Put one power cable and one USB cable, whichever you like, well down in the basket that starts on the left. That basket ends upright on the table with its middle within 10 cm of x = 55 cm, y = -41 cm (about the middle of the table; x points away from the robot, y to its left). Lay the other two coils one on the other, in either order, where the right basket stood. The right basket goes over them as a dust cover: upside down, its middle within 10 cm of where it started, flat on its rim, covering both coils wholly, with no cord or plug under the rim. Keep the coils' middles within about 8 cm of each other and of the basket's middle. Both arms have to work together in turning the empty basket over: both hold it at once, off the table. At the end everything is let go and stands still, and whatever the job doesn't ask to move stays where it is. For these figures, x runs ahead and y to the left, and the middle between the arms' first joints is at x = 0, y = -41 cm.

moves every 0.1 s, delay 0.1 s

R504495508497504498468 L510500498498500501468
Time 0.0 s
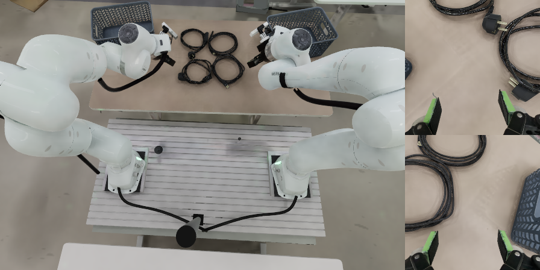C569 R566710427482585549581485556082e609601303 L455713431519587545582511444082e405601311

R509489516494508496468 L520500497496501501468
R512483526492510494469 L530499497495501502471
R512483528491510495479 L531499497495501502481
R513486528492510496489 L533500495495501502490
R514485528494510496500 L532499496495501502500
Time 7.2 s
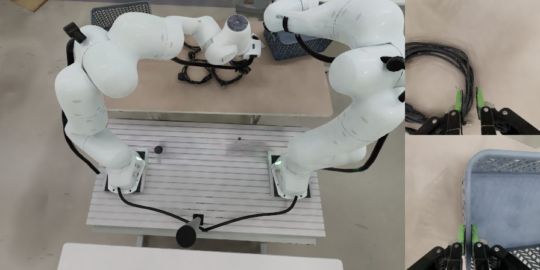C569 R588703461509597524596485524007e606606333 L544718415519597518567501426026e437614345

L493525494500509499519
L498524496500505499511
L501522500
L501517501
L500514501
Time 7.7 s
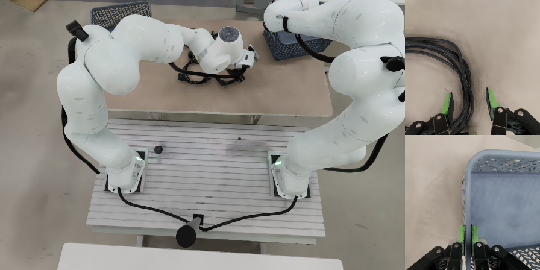C569 R588703461509597524596485524007e606606333 L541730412521596515559499420050e437616348

L501506501500500500460
L501502501500500500460
L501500501501500500460
L500501500500500500463
L500501501500500500472
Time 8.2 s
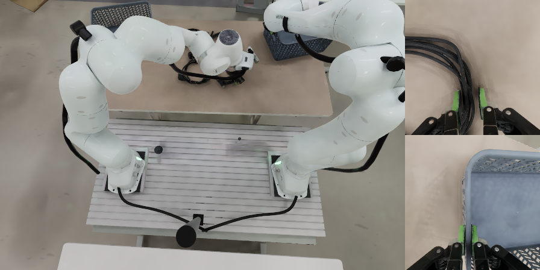C569 R588703461509597524596485524007e606606333 L542732412521596515559500419023e438617349

L500501501500500500482
L500490501500500500483
L500479500500500500483
L499468499500500500483
L499467498
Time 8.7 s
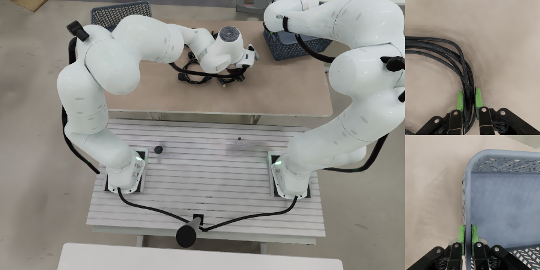C569 R588703461509597524596485524007e606606333 L542727413522596516560500420017e437615347

L499474499
L500479500
L500489500
L500496499
hold
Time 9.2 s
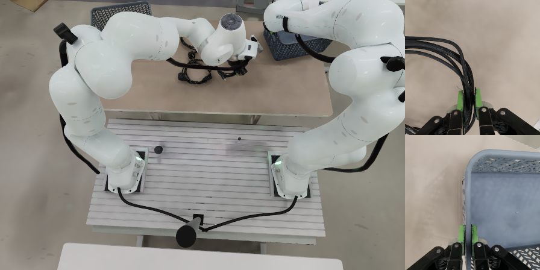C569 R588703461509597524596485524007e606606333 L542716413522596516560500420017e434612343

hold
hold
hold
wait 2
L491494505500498500490
L483489510500497500490
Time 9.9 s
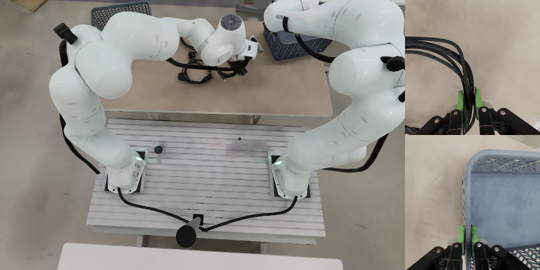C569 R588703461509597524596485524007e606606333 L541716413522596515560499420017e433612343

R495498492500506500493 L473485514500496501490
R489497484500512500493 L472485513500495501490
R484496475499516499493 L472486513500495501490
R483495474500517499493 L472486513500495500490
R484496474500518499493 L472486513500494500490
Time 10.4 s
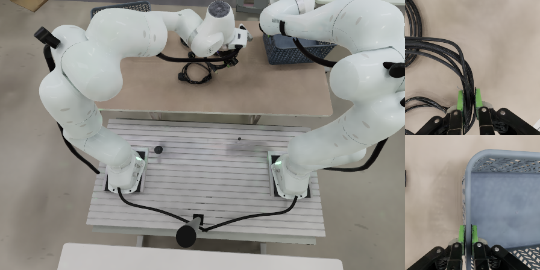C569 R582701453512597521599486506007e605605329 L529709421520596518567500425017e428608339

R483497473500518499493 L471486514500494500490
R483498472500518499493 L471487513500494501490
R483498473500518499493 L471488514499494500490
R483499473500518499493 L471489514499494500490
R482499473500518499493 L471489514500494500490
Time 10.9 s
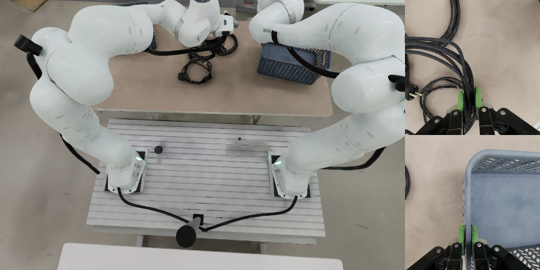C569 R573700439519597516595486473007e603603323 L514701429518596520575500434017e422605334

R483500474500518499493 L470490513500493501490
R484500474499519499493 L470490512500493500490
R486502477499518500493 L469491514500493500490
R486503480500518500493 L470492514500492500490
R490507484500518499493 L470494513500492501490
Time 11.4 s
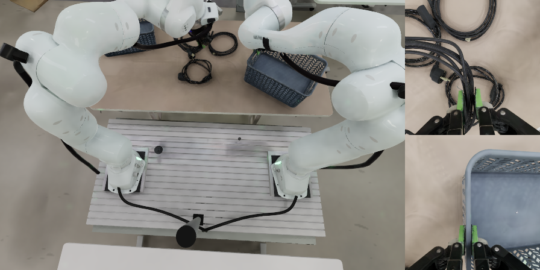C569 R563701426523597509581486443007e601603320 L498696437515596522583500444017e418604330

R491510485499518499493 L470493513500492501490
R495516492499512500493 L468494514500491501490
R497520497499506500493 L468495514500491500490
R499518500 L469497513500491500490
R500514501 L469497513500491500490
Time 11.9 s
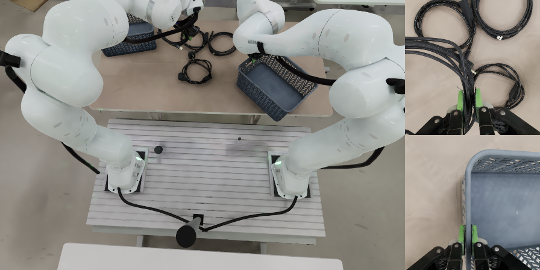C569 R560708421525597503567485427007e600604322 L482693445512596524591500458017e415603329

R500506501501500499539 L469497513500491501490
R500503500500500499539 L468497514500491501490
R500502500500500500538 L468497514500491501490
R500501499500501500529 L468497514500491501490
R500490499500501500520 L468498514499491501490
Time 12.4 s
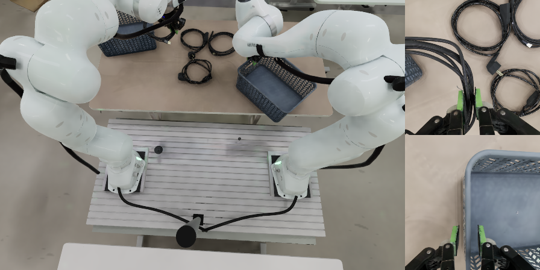C569 R560710421525597503566485427031e600604323 L465692453507596526596500474017e413603329

R500478499500500500511 L469498515500491500490
R496468503499501500506 L469499516500492500490
R492468507499503500500 L469500515500492501490
R483483517500505501500 L470499515500492501490
R477495523500507502500 L469499516500492501490
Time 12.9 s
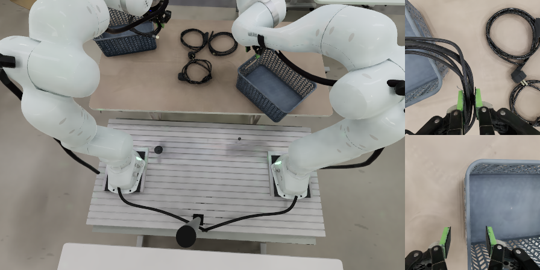C569 R558698424525597504564487425051e600604323 L448691461503596526599499489017e412603332

R475507525500508502500 L469499516500492500490
R477508525501509501500 L469500516499492501490
R478512523502510501500 L469500515499492501490
R478515522501511502500 L469500516500492501490
R479519523501511503500 L469500516500492500490
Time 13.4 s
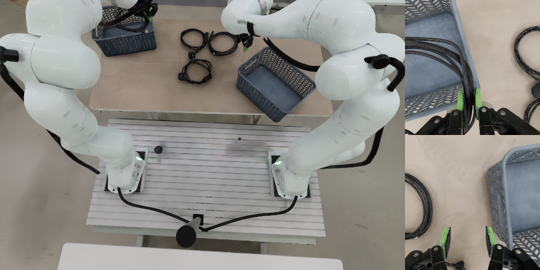C569 R546701436521598502552491415051e596609338 L432691469499596526600500504017e410605337

R479519523502511503500 L469501516500492500490
R480520520502511502500 L471501516500493501490
R483518518502510502500 L474501513500494501490
R489511513501506501500 L484500508499496501490
R492509509501506501500 L487500507499497500490
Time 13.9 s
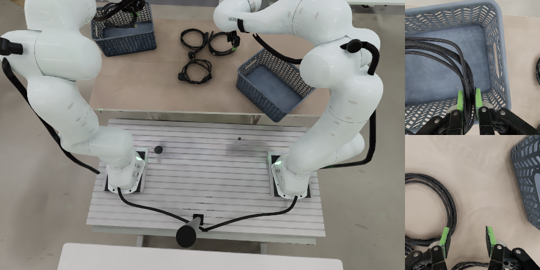C569 R536711446516599502535496406051e591617350 L417691477496596527599500516017e409606342

R491508508501507501500 L487500507500497500490
R491511509501506502500 L485501507500496500490
R494508507501503501500 L492501504
R496505504501503501500 L496500504
R495505503501504500500 L494500503500498500490
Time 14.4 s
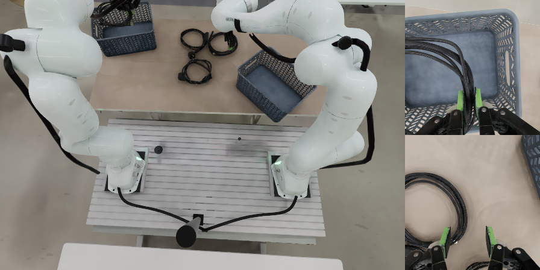C569 R532714450514599503527499404051e590620354 L412691480495596526598499521017e408607345

R495507505500504501500 L492500504
R495508505500503501500 L493500504499498501490
R497504504 L497500503
R497504502501502500500 L495500503
R496505503501504501500 L493500503500498500490
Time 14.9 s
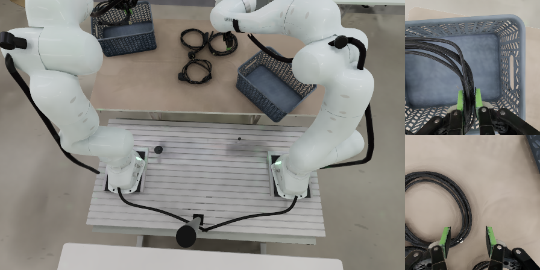C569 R531716451512599503522500402051e589621355 L409691481494597526597500523017e408608346

R497506503 L494501502
R499504502 L498501501
hold
hold
R500502500
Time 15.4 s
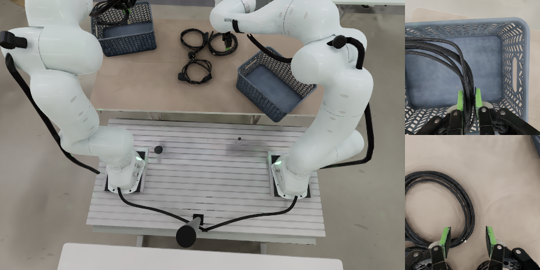C569 R530717452512599504519501402051e588622355 L407691482494597525597500525017e407608347

R500502500
hold
hold
hold
hold
